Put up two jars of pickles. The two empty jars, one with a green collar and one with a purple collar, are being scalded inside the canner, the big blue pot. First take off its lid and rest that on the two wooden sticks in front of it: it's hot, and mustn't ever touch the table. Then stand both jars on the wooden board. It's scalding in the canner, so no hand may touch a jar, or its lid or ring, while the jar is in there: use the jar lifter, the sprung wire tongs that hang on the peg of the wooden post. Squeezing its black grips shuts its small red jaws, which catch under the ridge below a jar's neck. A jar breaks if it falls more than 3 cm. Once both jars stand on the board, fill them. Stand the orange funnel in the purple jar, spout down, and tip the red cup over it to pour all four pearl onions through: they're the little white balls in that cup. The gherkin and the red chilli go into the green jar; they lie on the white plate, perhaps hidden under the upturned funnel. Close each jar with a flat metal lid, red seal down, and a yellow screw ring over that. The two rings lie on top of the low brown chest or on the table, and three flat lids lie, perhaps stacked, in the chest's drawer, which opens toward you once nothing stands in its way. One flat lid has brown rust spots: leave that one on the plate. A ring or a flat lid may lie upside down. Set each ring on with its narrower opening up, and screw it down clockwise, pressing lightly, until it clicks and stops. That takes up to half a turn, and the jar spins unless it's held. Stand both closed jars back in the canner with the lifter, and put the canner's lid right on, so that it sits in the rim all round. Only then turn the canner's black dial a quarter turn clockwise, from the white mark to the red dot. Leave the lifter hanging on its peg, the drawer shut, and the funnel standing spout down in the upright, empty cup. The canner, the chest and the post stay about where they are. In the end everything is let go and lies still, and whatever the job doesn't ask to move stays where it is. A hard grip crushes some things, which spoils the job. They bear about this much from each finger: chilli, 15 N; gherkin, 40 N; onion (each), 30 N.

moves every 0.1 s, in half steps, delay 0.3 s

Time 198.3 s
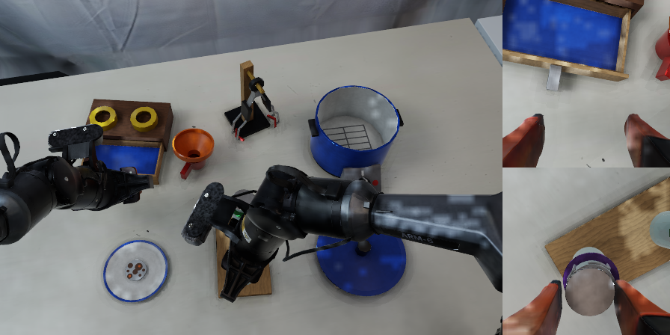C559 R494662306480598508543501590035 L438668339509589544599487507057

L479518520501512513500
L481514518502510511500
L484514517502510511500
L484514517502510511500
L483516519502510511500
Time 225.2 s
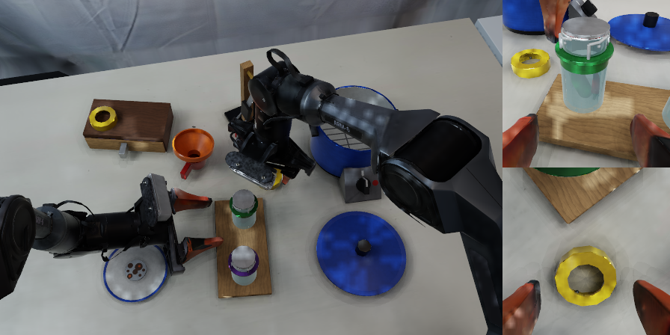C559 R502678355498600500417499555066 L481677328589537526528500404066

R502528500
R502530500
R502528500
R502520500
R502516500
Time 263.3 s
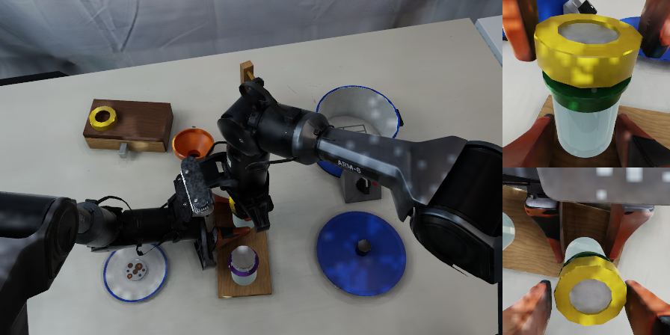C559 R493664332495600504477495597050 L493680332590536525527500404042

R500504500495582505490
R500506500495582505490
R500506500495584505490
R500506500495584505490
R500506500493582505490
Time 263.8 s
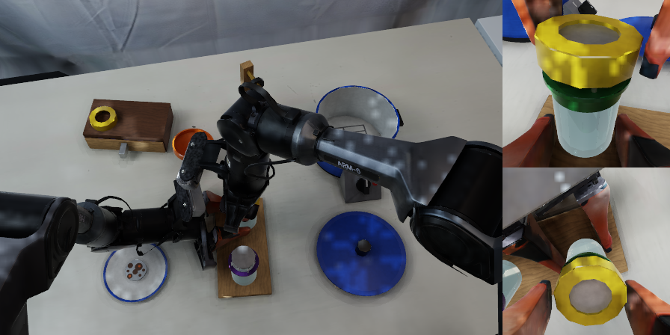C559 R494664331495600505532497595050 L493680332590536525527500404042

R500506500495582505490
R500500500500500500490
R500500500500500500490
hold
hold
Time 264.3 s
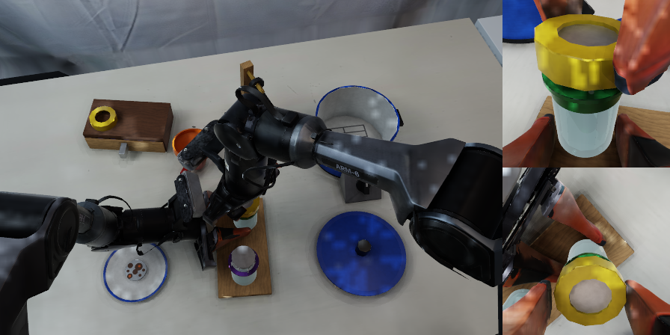C559 R494664329497600506566497575050 L493680331590536525526501403042

hold
R500502500498502502517 L500500502500498500525
R500502500498502502517 L500500502500498500525
R500500500498502500512 L500500502500498500516
hold
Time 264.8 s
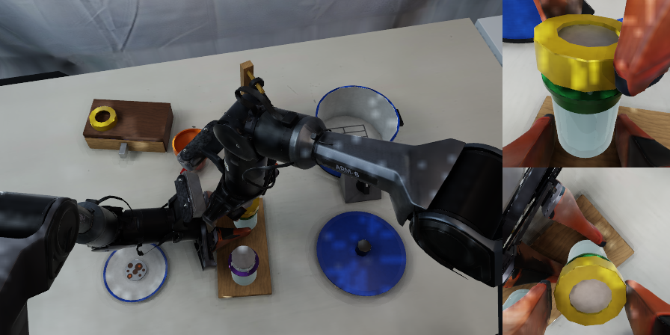C559 R494664329497600507564497576052 L493680331590536525527500404045

R498496500
R498494500
R498494500
R504470501499498504500 L473492492
R508446502497498505500 L444484483
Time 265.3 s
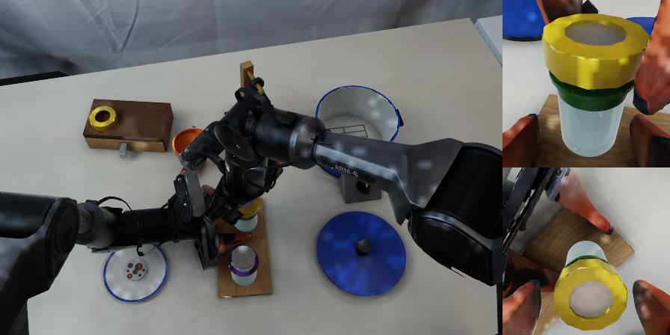C559 R494665329497600506565497576065 L493680332590536526528499404065

R508446500497498505500 L446482486
R520458501501486504500 L456452488
R535478500504474501500 L466428488504504499500
R541490499502468498500 L473418486505506497500
R551498499503460497500 L466416494505494503500
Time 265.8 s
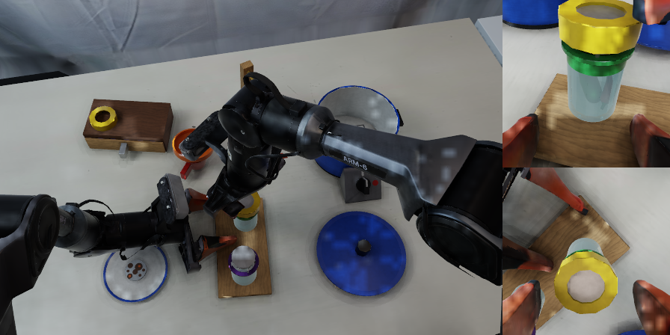C559 R494659330494600505565500576065 L485680330588538527530498405065

R555502502507454497500 L462416504506484510500
R538500503506466499500 L472440506504486509500
R540500505506464499500 L472468516505480515500
R548502505506460499500 L468488524505472522500
R560504505509452498500 L462494532508466528500
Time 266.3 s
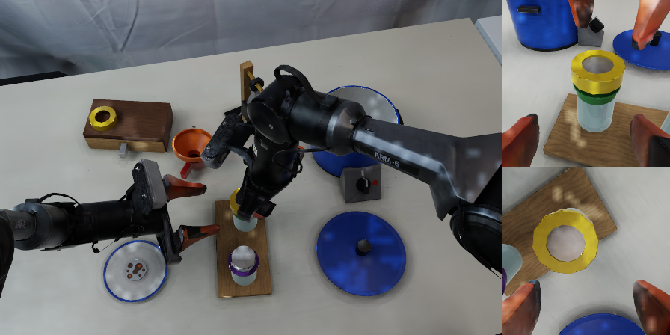C559 R504658330496600503547499589065 L479665330586539532534503406065

R564504506509448498500 L458494540509462531500
R562504506509446498500 L458494542509464531500
R564504506509446498500 L458494542509464531500
R564504506509446498500 L455494543507462532500
R564504506509446496500 L453492543505462532500
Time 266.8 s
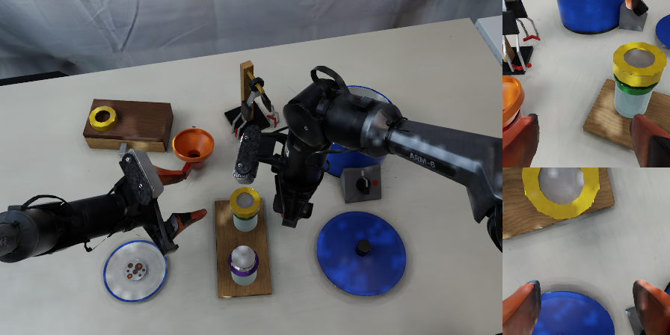C559 R515659331496600504520497598065 L471663335570551549551512415065

R565504504509446496500 L451492544502460529500
R565506504509446496500 L451490546500460529500
R565506504509446496500 L450486550498460526500
R564506506509446496500 L449482554496460526500
R567506505509446496500 L449480554493460523500
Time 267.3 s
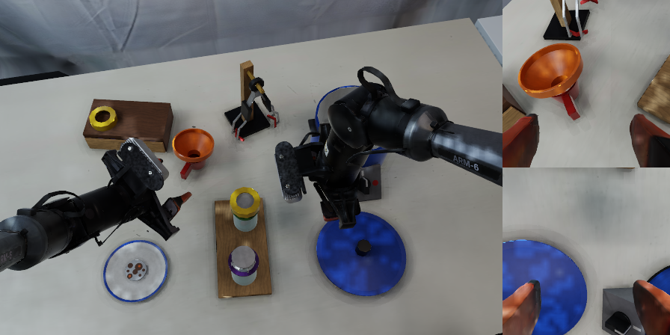C559 R527661332495600505485495599065 L461665343542563565567526431065

R567506505509446496500 L449482552491458521500
R565506502507446495500 L450486550489456514500
R565506502507446495500 L450492548485456511500
R543504501505462497500 L451496546480456506500
R520502501504478499500 L453496545477458503500
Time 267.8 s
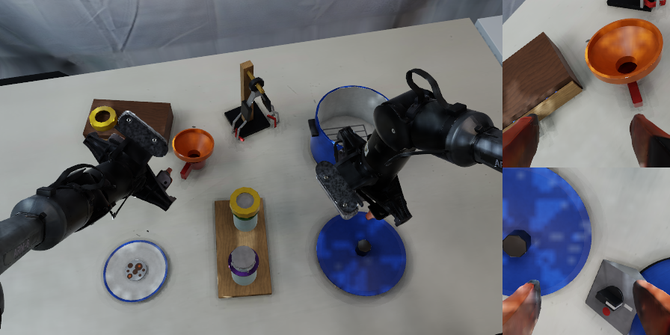C559 R540662334495600507452492587065 L451663352511571569578536450065

R504500499504492501500 L456496541476460499500
L456496541477460495500
L454494541477462491500
L452496540476460486500
L452494540475462482500
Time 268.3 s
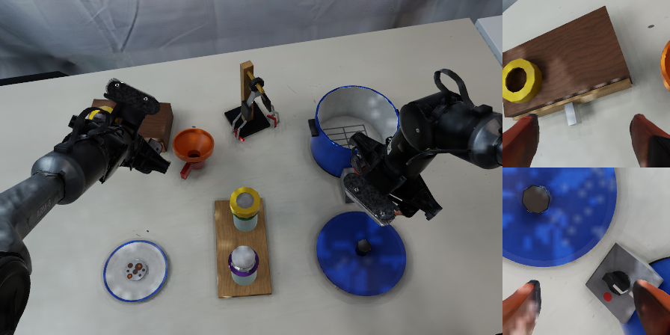C559 R547663335495600508436491576065 L441663361489581558589533470065

L452494538476466478500
L454494539479470475500
L459494536481474473500
L469496528486482478500
L479504522489490483500
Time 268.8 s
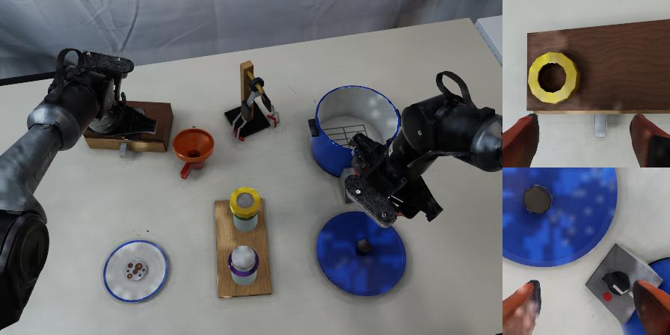C559 R547662334495600508435490576065 L431663369485590540598520492065

L485508519494494488500
L488510518498498491500
L490508516499498494500
L490506516499498496500
L490504516499498496500
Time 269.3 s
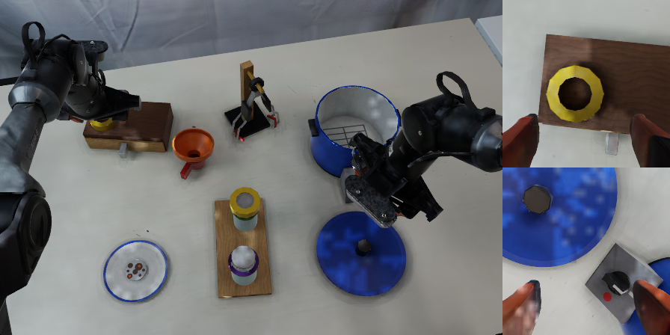C559 R547662334495599509435490576065 L426666374493595530600506503065

L488504516499498496500
L489502514499498494500
L491498510
L494494507
L497492505
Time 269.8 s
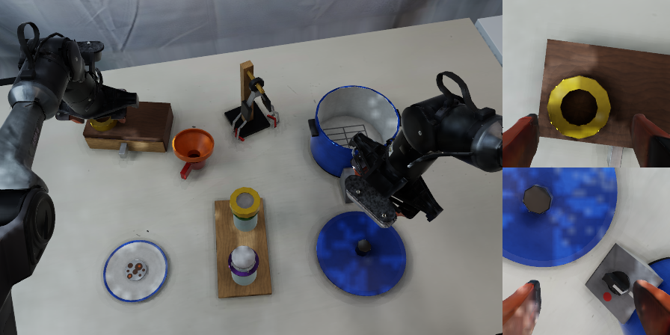C559 R547662334495599509435490576065 L424669377497596528600502505065

L497490505
L497490505
L497492505
L497492503
L497496503
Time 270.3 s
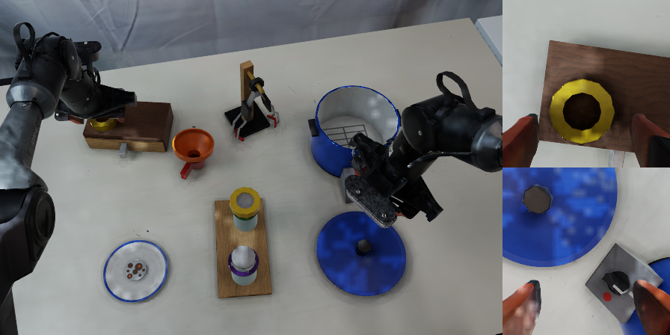C559 R547662334495599509435490576065 L424669377498596527600500506065

hold
hold
hold
hold
L500510500
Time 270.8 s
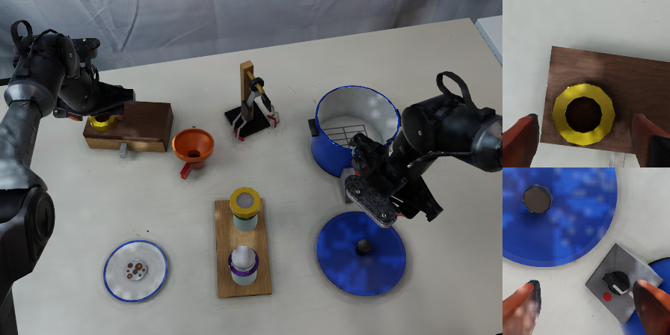C559 R547662334495599509435490576065 L423668378498596528600500505065

L500518502
L499522504
L499524506
L498522508
L498520510
L498520510
L500514510
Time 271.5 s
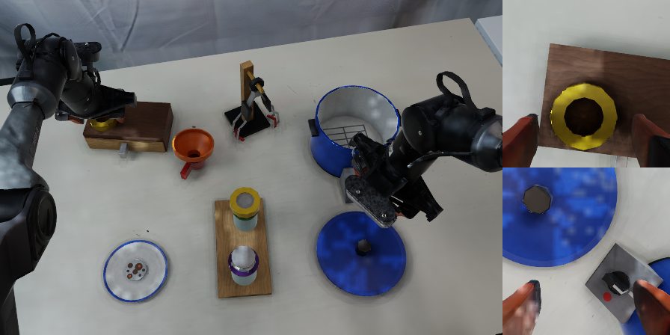C559 R547662334495599509435490576065 L423671378498596527600501505065

L500506510
L500502508
L500500508
L500500508
L500500508
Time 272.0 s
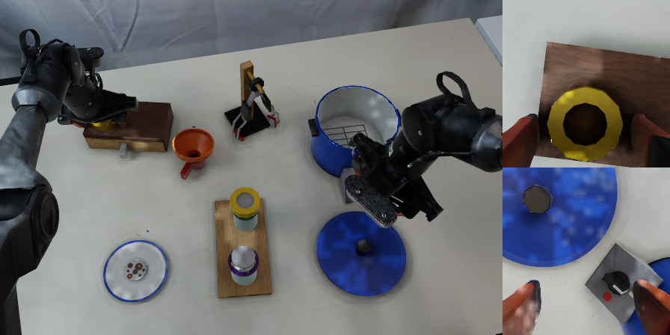C559 R547662334495599509435490576065 L423674378498596527600501505065

L501498506
L499498504
hold
hold
hold
